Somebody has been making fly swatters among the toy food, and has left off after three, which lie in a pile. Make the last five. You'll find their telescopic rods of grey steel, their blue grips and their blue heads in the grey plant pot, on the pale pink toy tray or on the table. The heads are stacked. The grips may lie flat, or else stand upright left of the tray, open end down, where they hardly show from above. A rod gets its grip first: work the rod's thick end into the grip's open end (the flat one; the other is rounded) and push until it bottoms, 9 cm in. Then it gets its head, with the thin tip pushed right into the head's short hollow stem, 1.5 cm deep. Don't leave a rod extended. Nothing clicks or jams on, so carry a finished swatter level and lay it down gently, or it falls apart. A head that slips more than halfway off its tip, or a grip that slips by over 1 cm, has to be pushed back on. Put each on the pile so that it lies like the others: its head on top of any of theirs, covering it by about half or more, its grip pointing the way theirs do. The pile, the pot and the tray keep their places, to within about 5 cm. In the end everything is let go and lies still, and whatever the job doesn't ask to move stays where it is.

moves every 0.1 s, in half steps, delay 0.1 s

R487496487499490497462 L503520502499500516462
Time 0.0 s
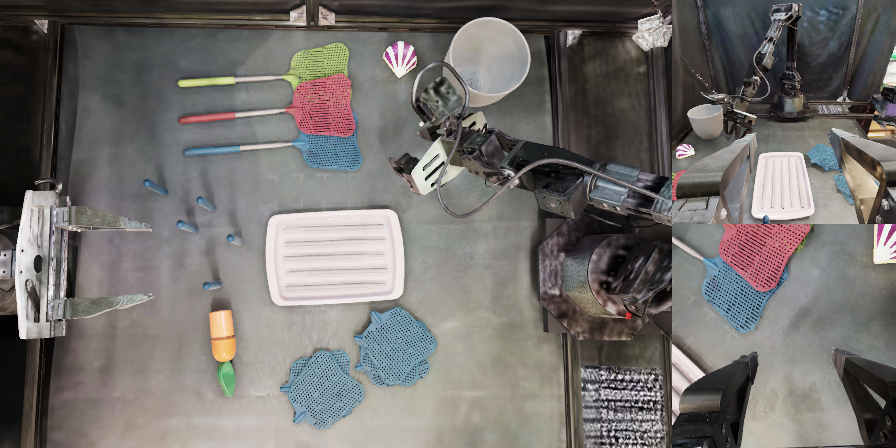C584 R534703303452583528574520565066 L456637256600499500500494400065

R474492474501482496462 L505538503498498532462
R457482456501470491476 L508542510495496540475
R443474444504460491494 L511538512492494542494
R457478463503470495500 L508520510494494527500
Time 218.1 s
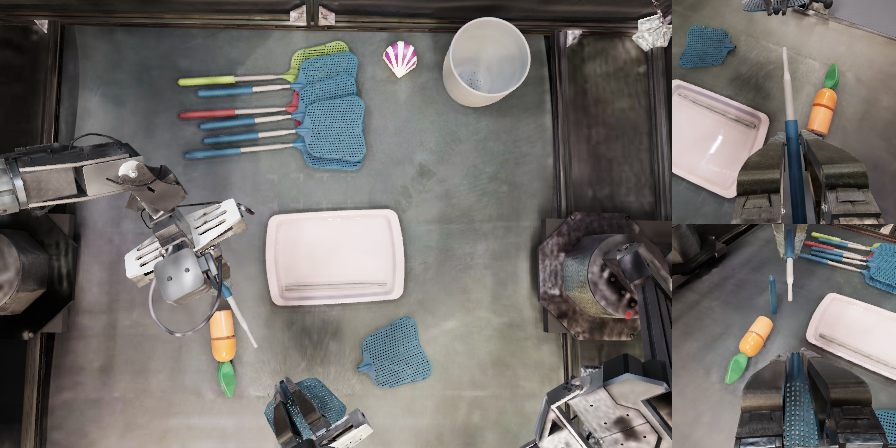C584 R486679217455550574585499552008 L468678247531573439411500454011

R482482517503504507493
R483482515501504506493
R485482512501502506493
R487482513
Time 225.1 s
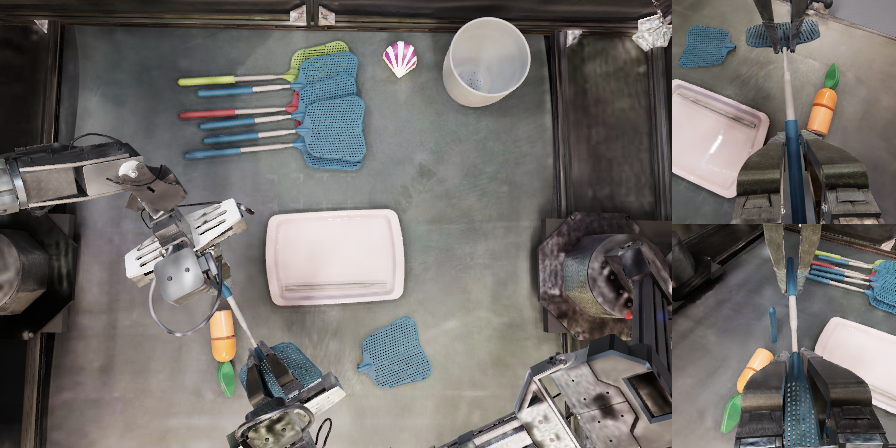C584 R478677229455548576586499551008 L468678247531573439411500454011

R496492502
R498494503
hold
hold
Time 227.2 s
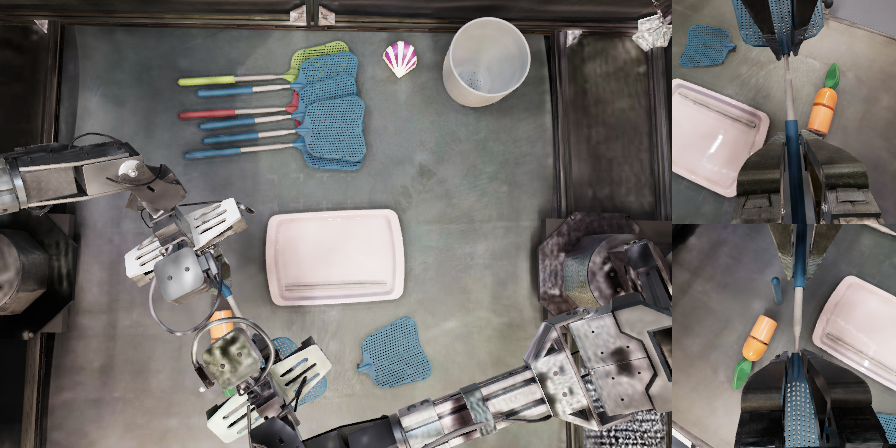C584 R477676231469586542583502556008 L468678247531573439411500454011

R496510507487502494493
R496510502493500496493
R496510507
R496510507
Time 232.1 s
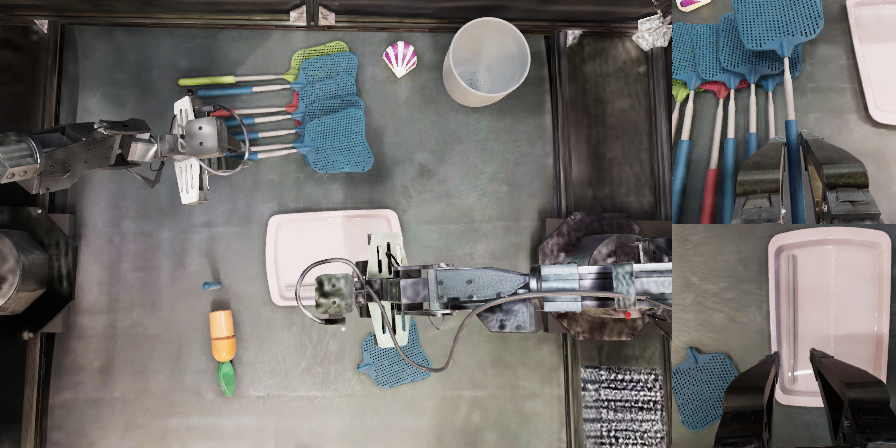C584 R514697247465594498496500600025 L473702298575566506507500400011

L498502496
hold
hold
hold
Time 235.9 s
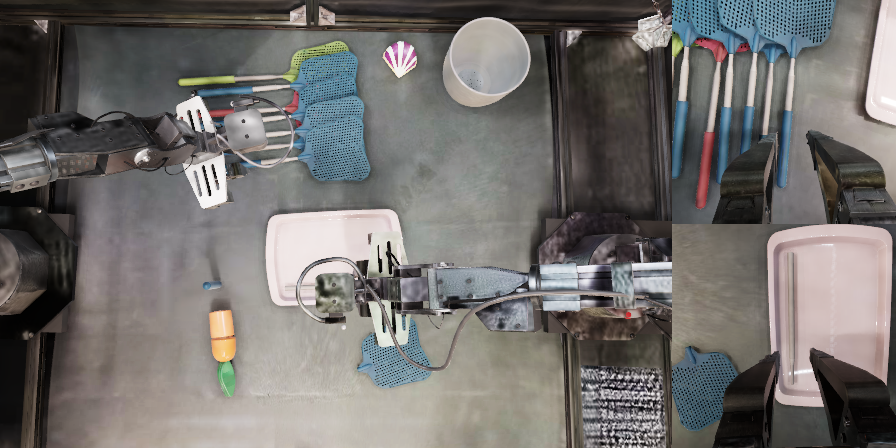C584 R514697247466594498496501600025 L471699296539592509527498404026

L502470501494488534500
L504468498492486535500
L502470497492484535500
L503470492489484536500
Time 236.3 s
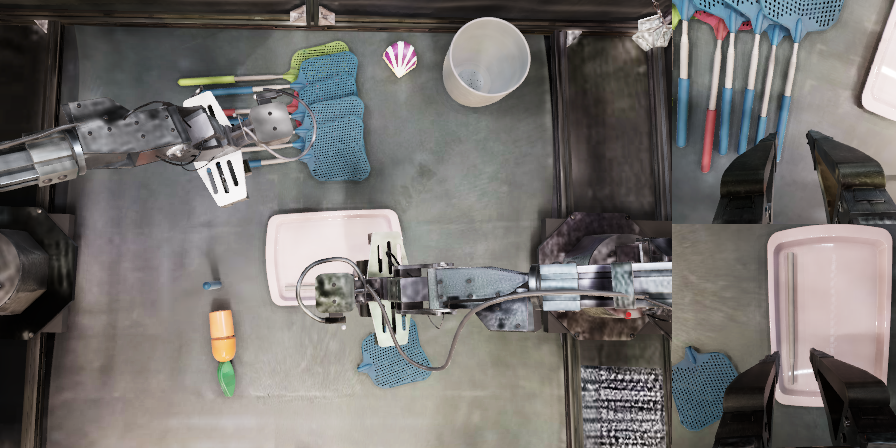C584 R514697247466594498496501600025 L470695295515599505536499407026

L502470489488484533500
L502468489487482532500
L502468489487482532500
L502468487485480531500
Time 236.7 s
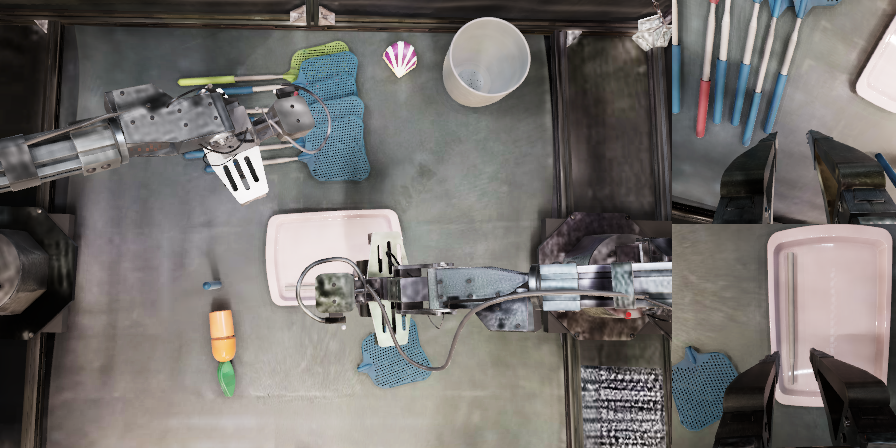C584 R514697247466594498496501600025 L469692292492600496546500411026

L502468482483480530500
L500468481483480530500
L501468479481478529500
L500468478480476527500
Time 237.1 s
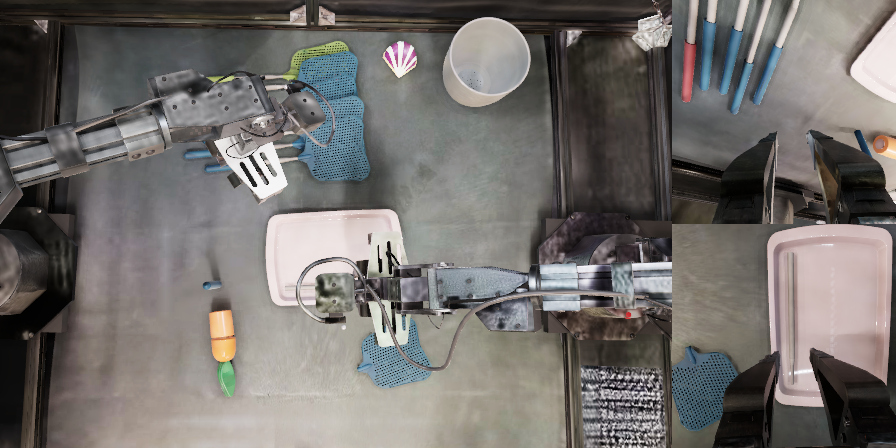C584 R514697247466594498496501600025 L468688288473595482557501418026

L496468476479474525500
L496468476479474525500
L495468475479470522500
L495468475480468520500
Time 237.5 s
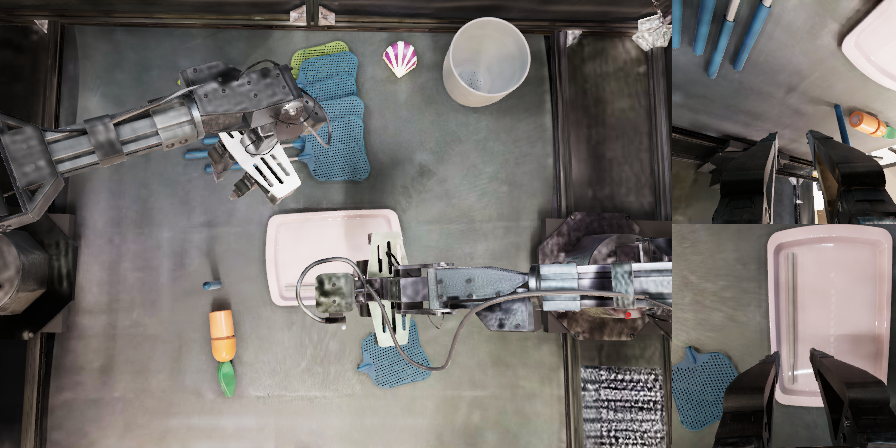C584 R514697247466594498496501600025 L466685282460585465568501427026

L494468472479466517500
L493468467479464515500
L492470461482462510500
L488472456485460509500
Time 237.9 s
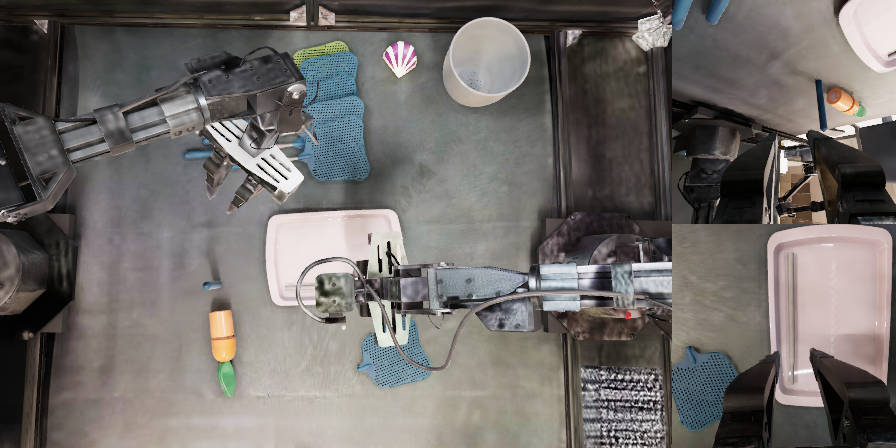C584 R514697247466594498496501600025 L465682275460574446581502442026

L487472454489458502500
L489472455494460498500
L492476468498468496500
L495484475501472496500
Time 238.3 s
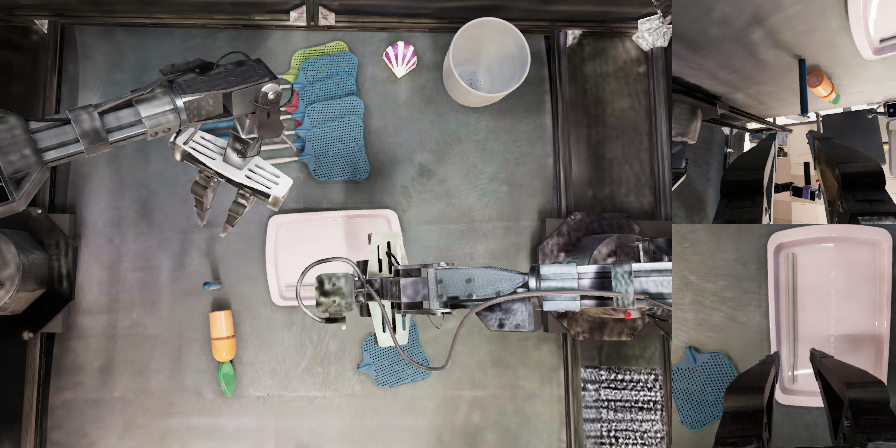C584 R514697247466594498496501600025 L463680266470569434592502461026

L495490478501474496500
L495492482503476495500
L496492488503480495500
L498492492502482497500
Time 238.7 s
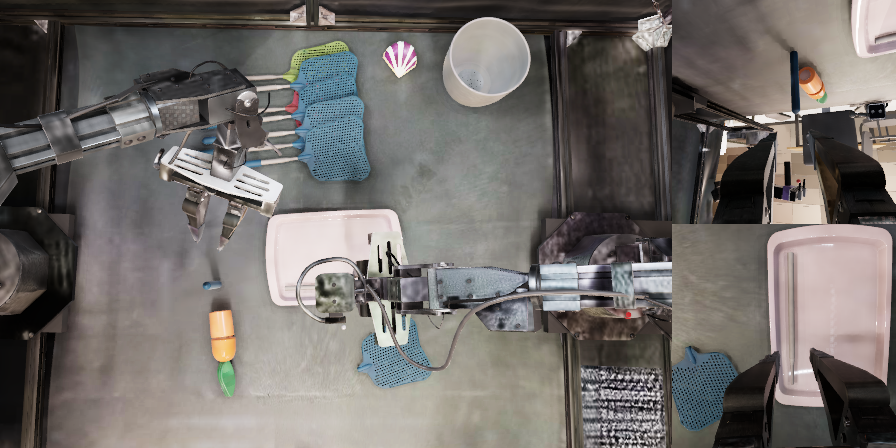C584 R514697247466594498496501600025 L462680262479570432596502472026

L498494492502482497500
L499498494503482495500
L499500497503482495500
L500496500502488497500
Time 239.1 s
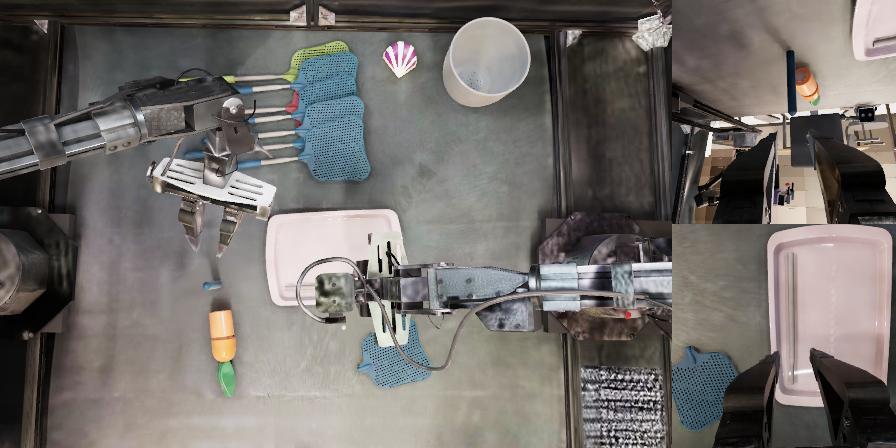C584 R514697247466594498496501600025 L461682260484570431598502480026

L501492506502492497500
L501490506502494497500
L501488506502494497500
L501486506502494497500
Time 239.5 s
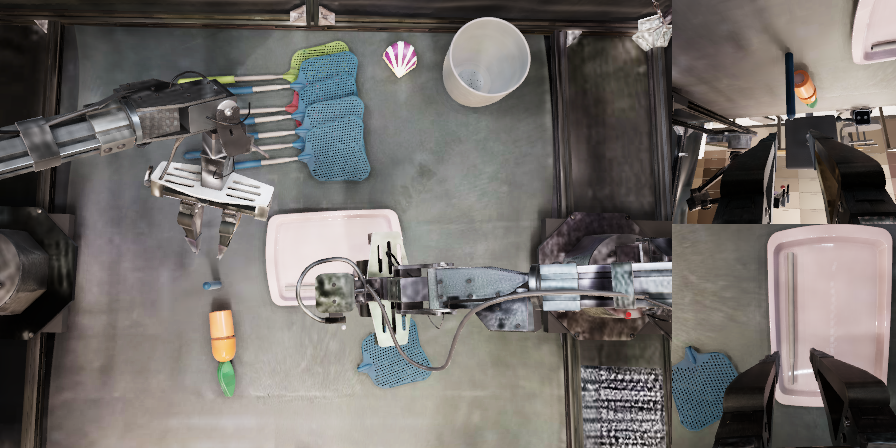C584 R514697247466594498496501600025 L461683259486571431598502481026

L501488506
L501492506
L501496503
hold
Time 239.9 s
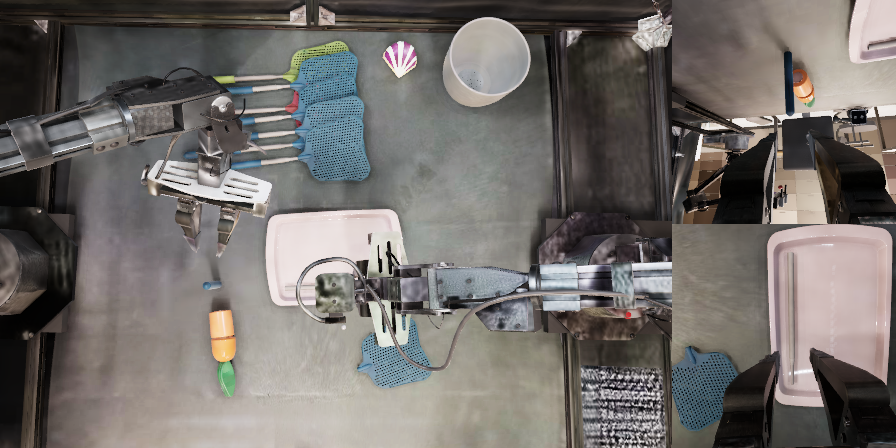C584 R514697247466594498496501600025 L461681260488571431599501483026

hold
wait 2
R500510500501500498492 L498508492
R500520500501500498492 L497516486
R500540500501500498495 L494530472
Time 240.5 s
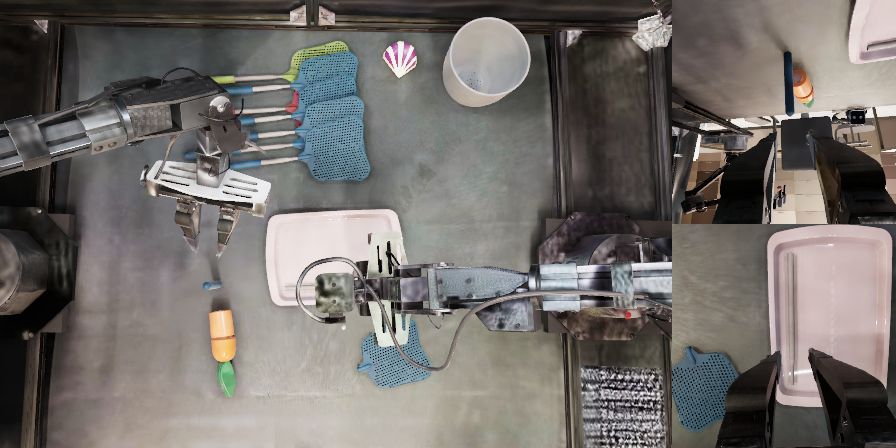C584 R513698247465594498496500600019 L461682260489571431599501485026

R503558499 L493540460
R506554499 L493540455498504499500
R507546500 L493536455498506499500
R508530498 L493532462
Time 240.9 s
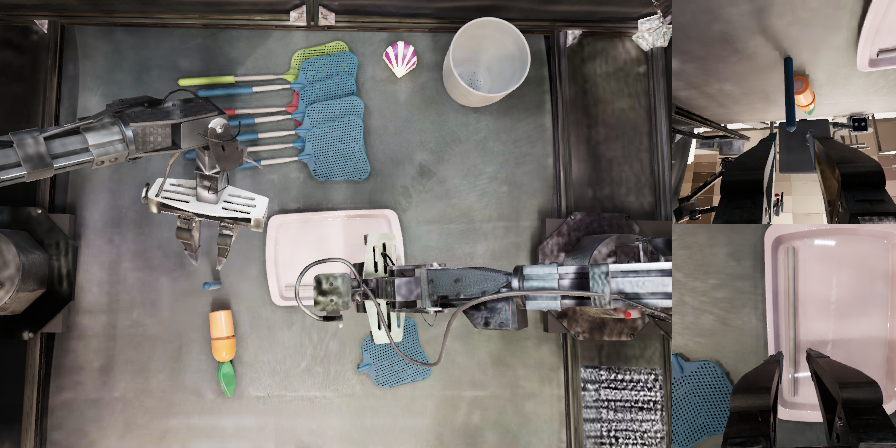C584 R513705247465594498496500600019 L460688254489571431599500485026

R508518498 L494532465
R508514498 L495532468
R507514500 L493532467
R508520498 L494528472
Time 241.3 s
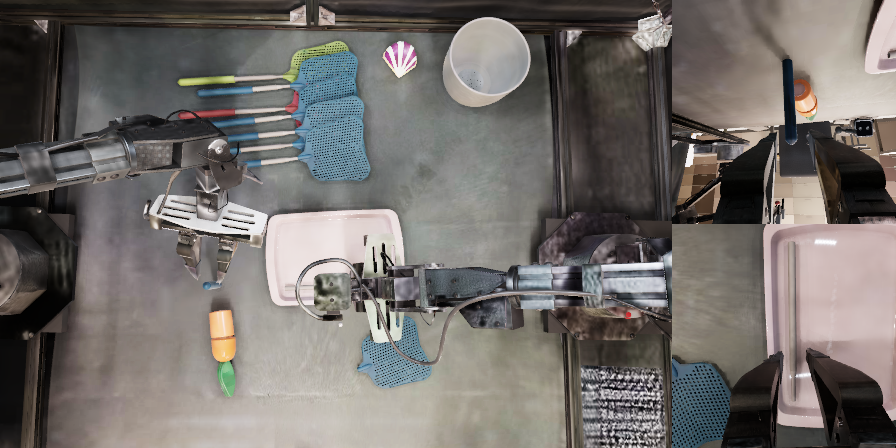C584 R513707247465594498496500600019 L459692250490572431599499485026

R506522499 L494524477
R506524499 L495518485
R508526498 L496514488
R508526498 L495512490
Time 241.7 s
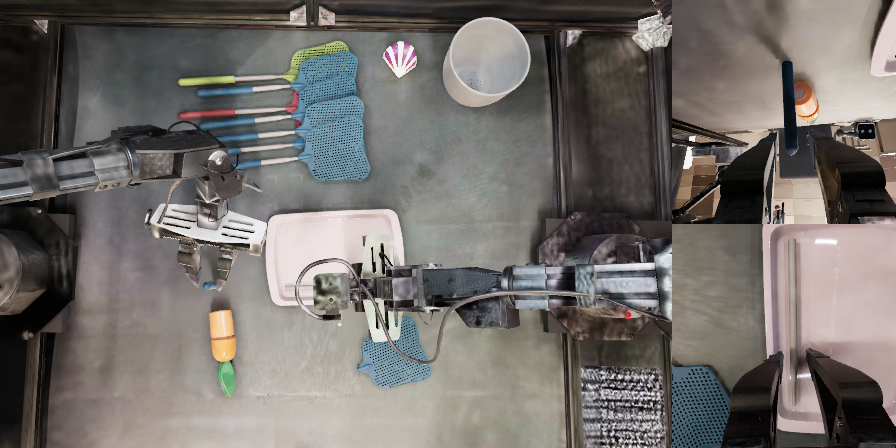C584 R513709247465594498496500600019 L459694248490572431599499485026

R509526501 L497510491
R507522500 L497512491
R507518500 L497510491
R508514498 L497508493
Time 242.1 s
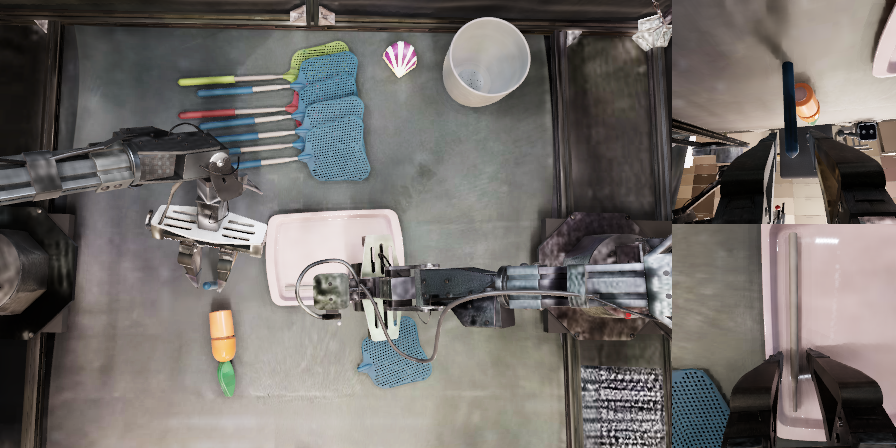C584 R513712247465594498496500600019 L459695247489571431599500484026

R510512499 L499504497
R508510498
R508510498
R509510501
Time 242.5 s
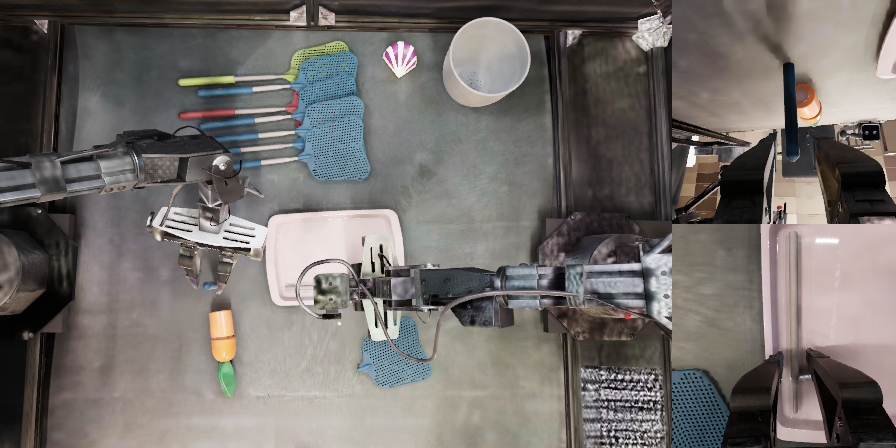C584 R513712247465594498496500600019 L459696247488571431599500483026

R508510498
R508508498501498496482 L500500500500500500474
R507508500499498497482 L500500500500500500474
R507508504502500497494 L500500500500500500487
R507508504502500497494 L500500500500500500489
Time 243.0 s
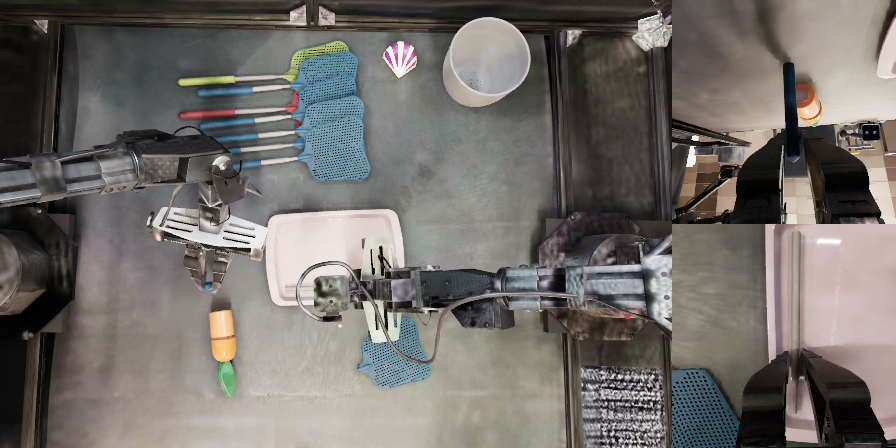C584 R513712247465594498495500600007 L459696247488571431599500483011

R507508504499500497494 L500500500500500500489
R507508504 L500500500500500500489
R507500504 L499490502501500498490
R508492505 L499480502504500498490
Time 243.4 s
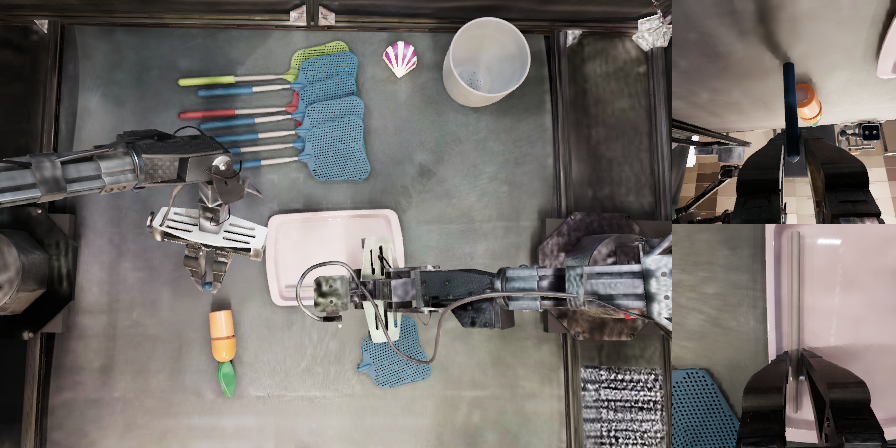C584 R513712247465594498495500600007 L459695247488571431599500483011

R507468507502496497494 L501470506517500496490
R502444511501490498494 L502462508528502494490
R492424519500476500494 L507464512537504491490
R476410525498468506494 L512468515544504488490
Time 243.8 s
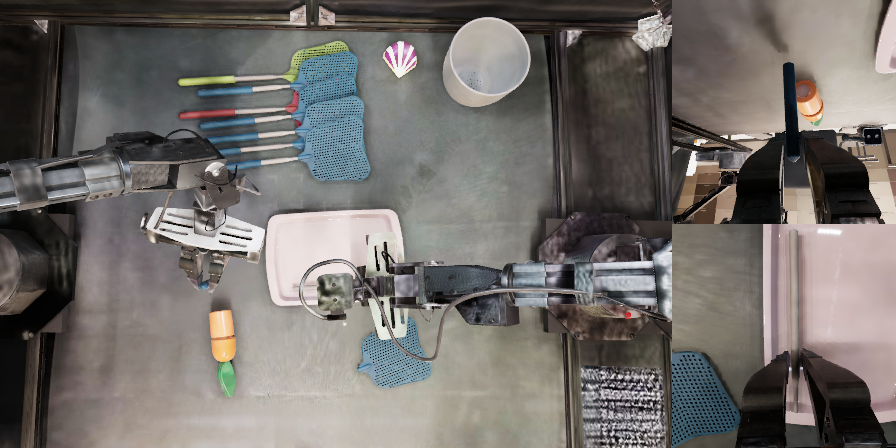C584 R516708249470595497487499599007 L458691247488579440598502482011

R471412538498464506494 L516470513546504487490
R471414545497462505494 L518470512548504486490
R470420550497462505494 L522472507546506484490
R470422554497462505494 L524474506546506484490
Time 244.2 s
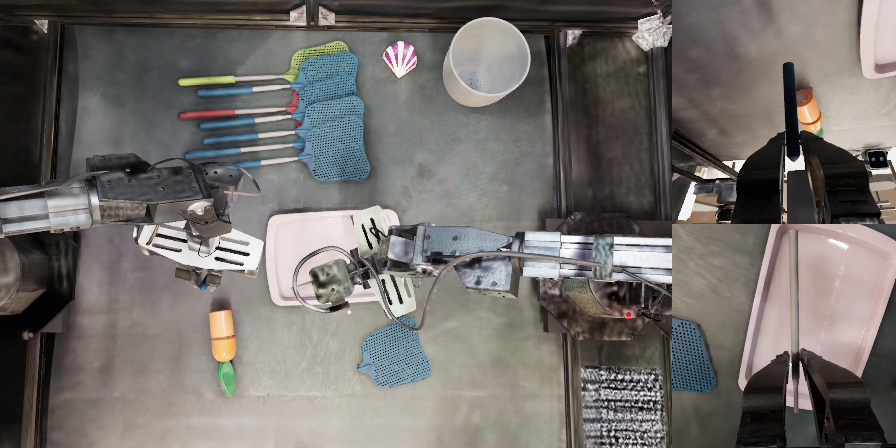C584 R514698257474596489462500593007 L460688248491593464598502480011

R468428556497460505494 L525476502546504484490
R467432558497460505494 L527478499547506483490
R467438558498460503494 L529480495547506483490
R467442558498460503494 L530480494547506483490
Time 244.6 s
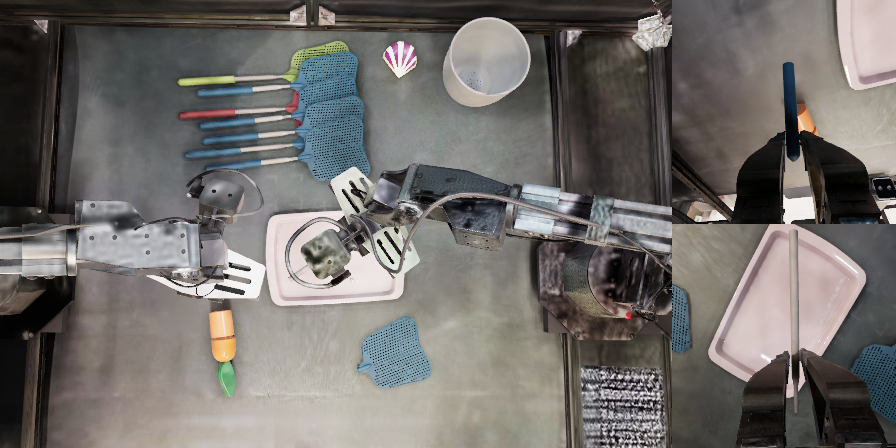C584 R510688268478596482440501580007 L462686247495599490598502478011

R469444559499460504494 L529482495545506482490
R466442559499458504494 L529484495545506482490
R466444559498458503494 L530484494545506482490
R465446561498458503494 L530486491547506483490
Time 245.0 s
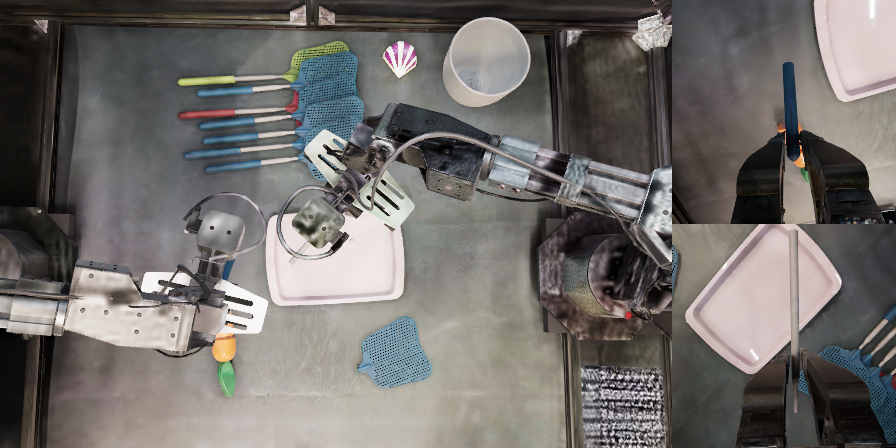C584 R506682279484596477421502561007 L465685245503598517597501476011

R462450551499460504494 L530492491547508483490
R457454544499460504494 L529494492546508484490
R460464522501466506494 L529492492546506484490
R465472506501474506494 L529490492546506484490
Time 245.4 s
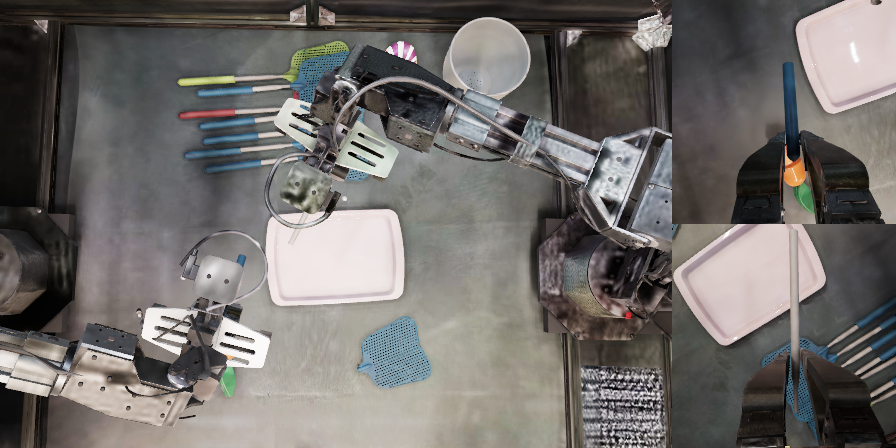C584 R501678287491596473409503541007 L468685242511590542596500474011

R476476496501484506494 L530490491547506483490
R485474493501492506494 L530492491547506483490
R488476490499494504494 L531492489545506482490
R489476488498496506494 L531490489545506482490
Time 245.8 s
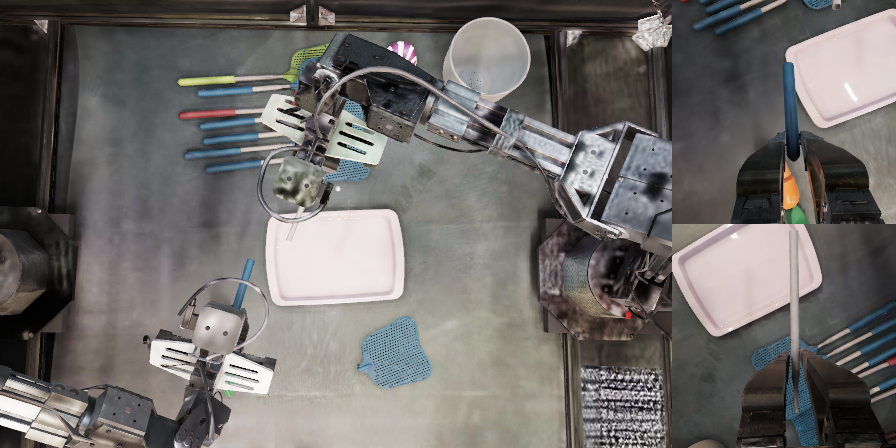C584 R499678289493596473407503537007 L472686240519574564596500471011

R489474488500496507494 L532492492545506482490
R489476488500496507494 L532490492545506482490
R490476489500496507494 L531490496545506482490
R494482491 L532490499545506482490
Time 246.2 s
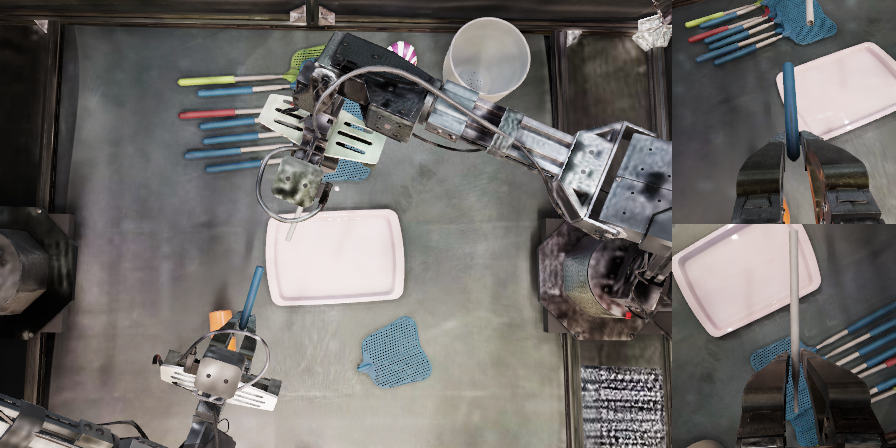C584 R498677288492596473407502536007 L475686238526553581595501469011

R496484495 L532488506543506482490
R498486499 L530486512541506481490
R499492497 L525484516527504484490
R501494498 L521482516514504490490
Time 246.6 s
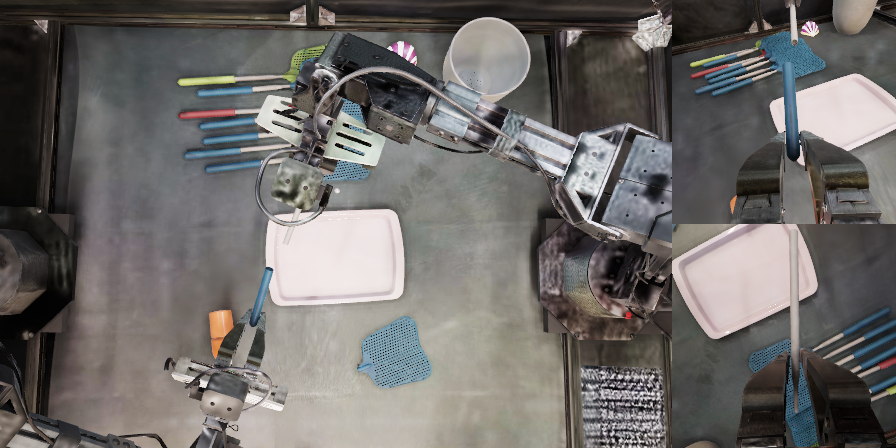C584 R498675287491596473406501535007 L479686240532531590594501467011

L515482517509502494490
L514486519507500493490
L513488525506500494490
L511488526
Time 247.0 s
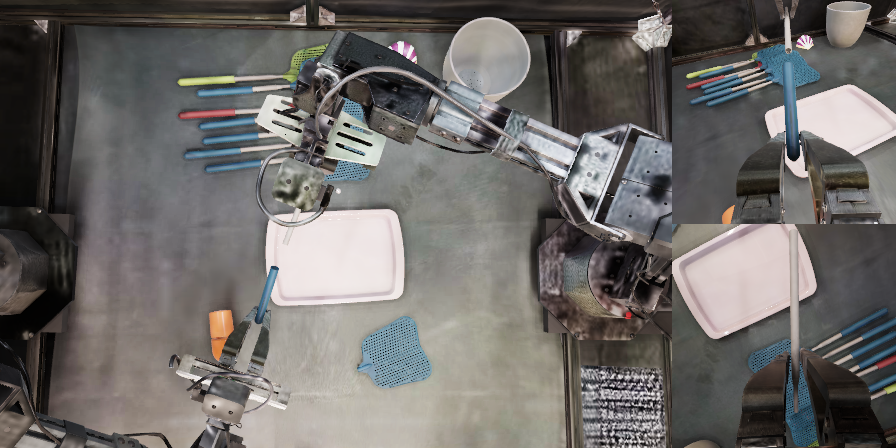C584 R498675287490596473406500535007 L480685241534528590594500465011

L509488523
L507488514
L507486512
L506486509
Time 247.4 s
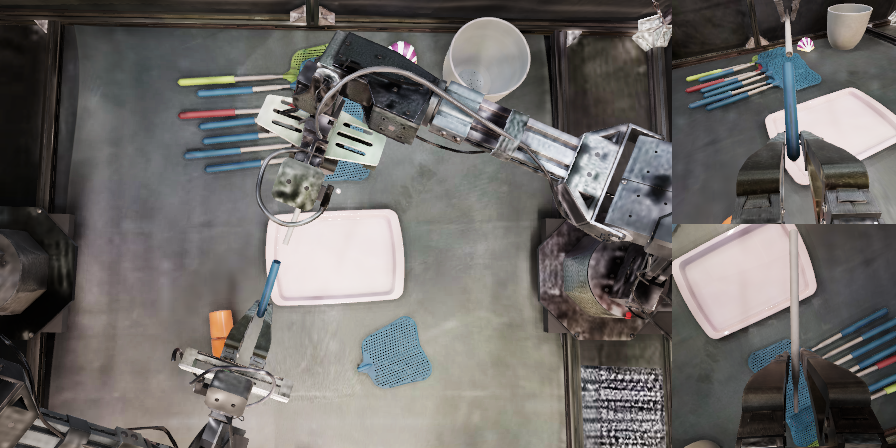C584 R498675287490596473406500535007 L481685242533528590594500465011

L506488509
L506488509
L505488508
L503490507
L501492503
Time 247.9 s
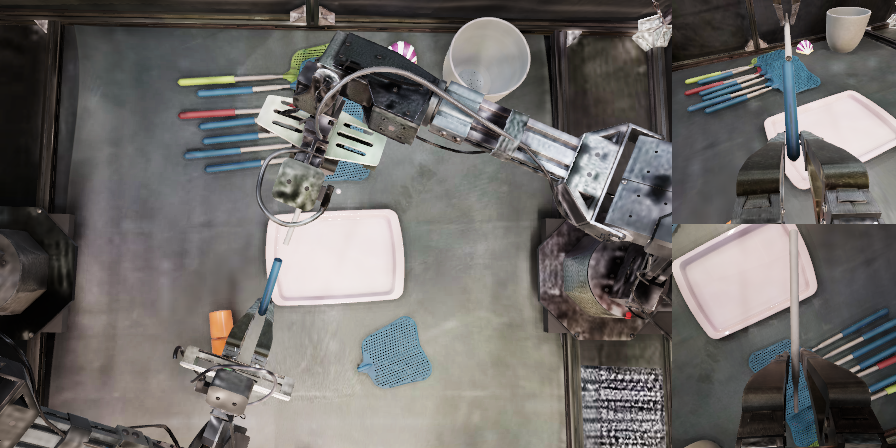C584 R498675287490596473406501535007 L481684243534526590594500465011

L501494503
hold
hold
hold
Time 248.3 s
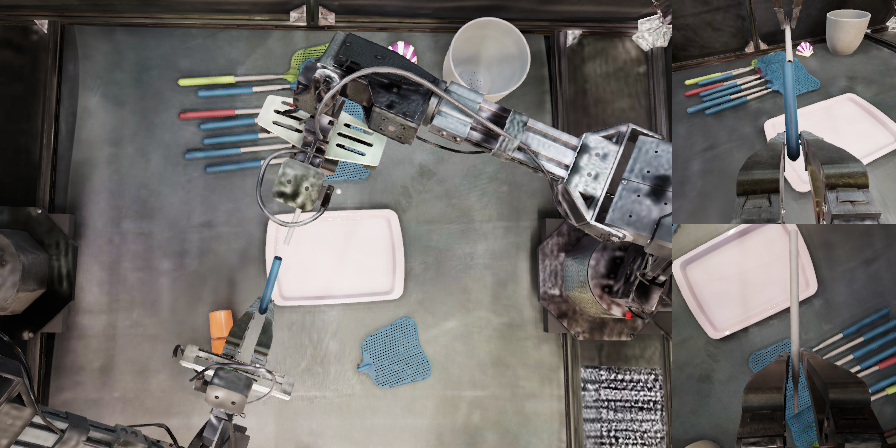C584 R498675287490596473406501535007 L481684244534526590594499465011

hold
L502506504
L506510506
L510518514
L510524518
L507522514
L506520513
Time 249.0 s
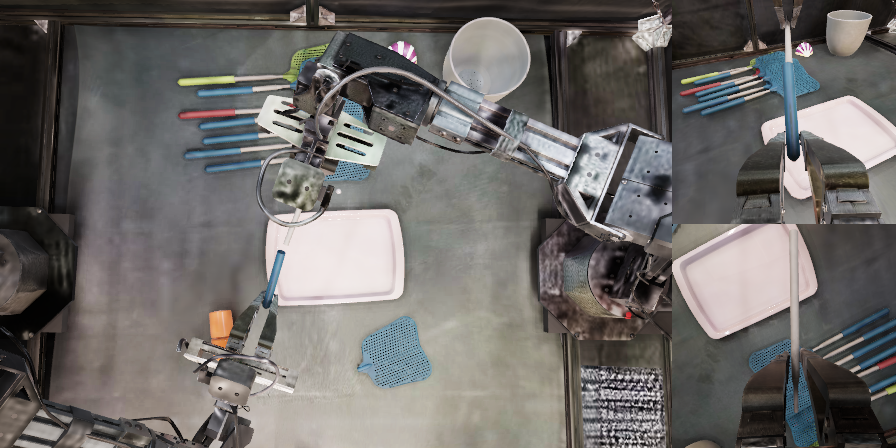C584 R498675287490596473406501535007 L483685246534527590594497466011

L505516510
L505514508
L501514506
L501514503
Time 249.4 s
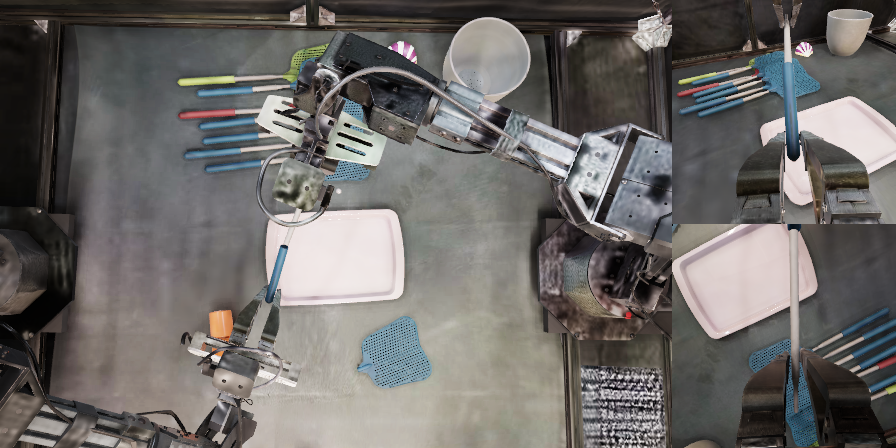C584 R498675287490596473406501535007 L484685247534527590594497465011

L501512503
L501510503
L501510503
L501508503
L500502500
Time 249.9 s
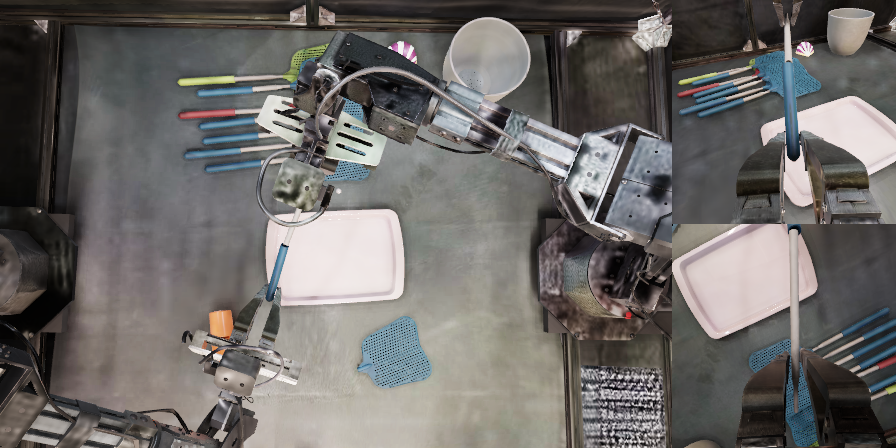C584 R498675287490596473406501535007 L484686248534526590594498465011

L501496498
L501494498
L500492500
L500490500
L501488498
L501486498
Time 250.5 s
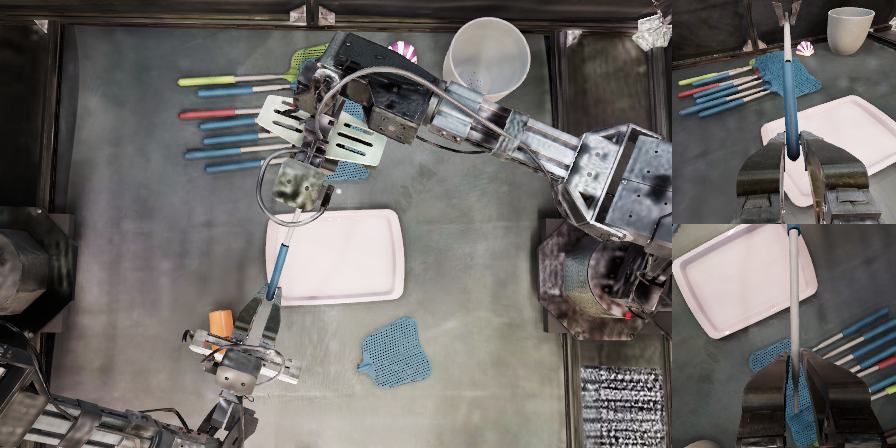C584 R498675287490596473406501535007 L484686248534526590594499465011

L500484500
L502484501
L502484504
L502484504
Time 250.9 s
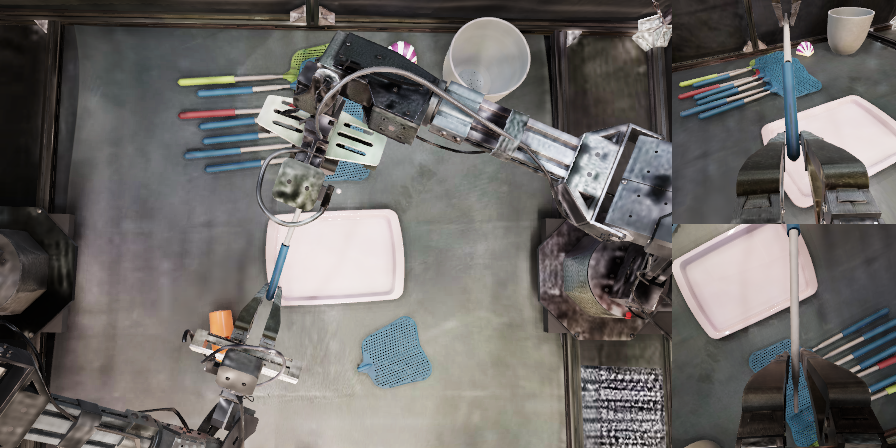C584 R498675287490596473406501535007 L484686248534526590594500465011

L502484504
L501484503
L501484503
L501486503
L500488500
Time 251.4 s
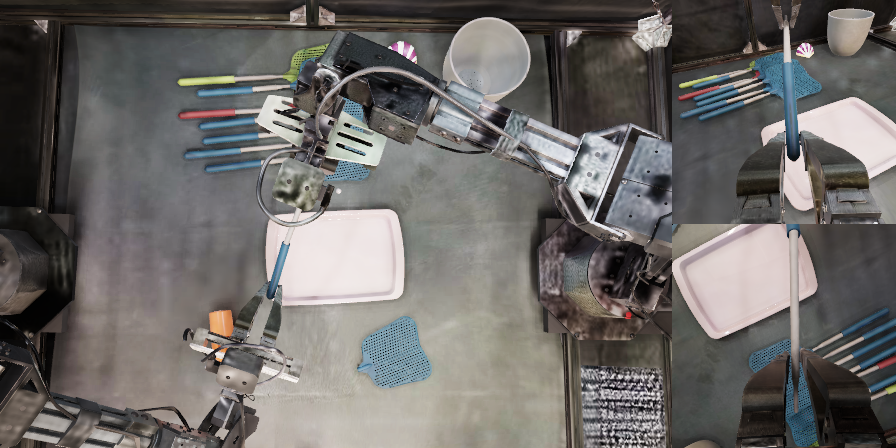C584 R498675287490596473406501535007 L484685249534526590594500465011

L499488502
L500492500
L500494500
hold
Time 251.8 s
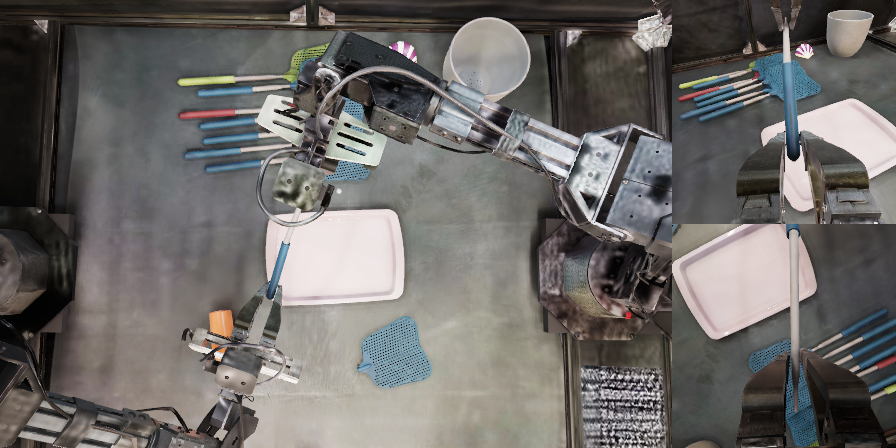C584 R498675287490596473406500535007 L484685249534527590594499465011

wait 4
L500498500496500502490
L498496499492500505490
L497492498484502506490
L496490495478504507490
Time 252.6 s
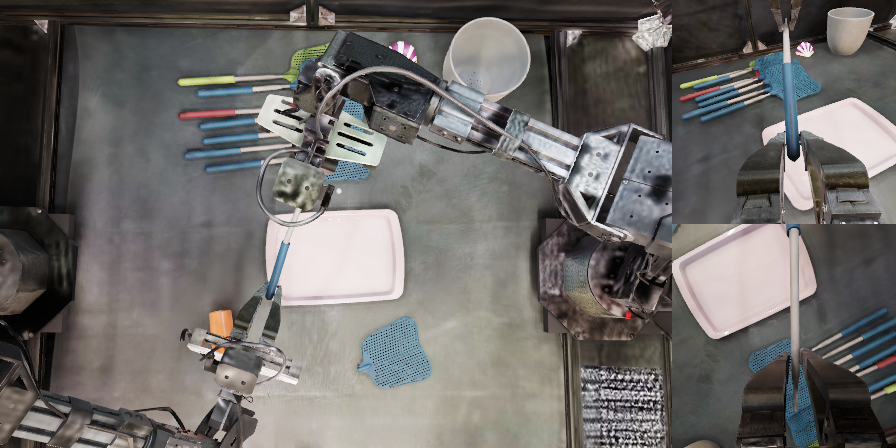C584 R498675287490596473406500535007 L484683248534531589594500465011

L496488495475502510490
L498490496475502510490
L499490497475500510490
L499490497473500509490
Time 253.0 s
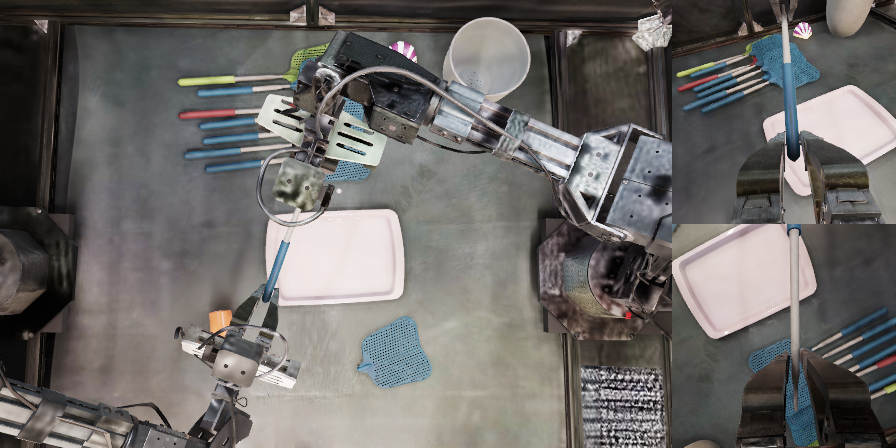C584 R498675287490596473406500535007 L483681248533545583593501463011

L501490498473500509490
L503490499472498506490
L504490501474498507490
L506490502475496505490
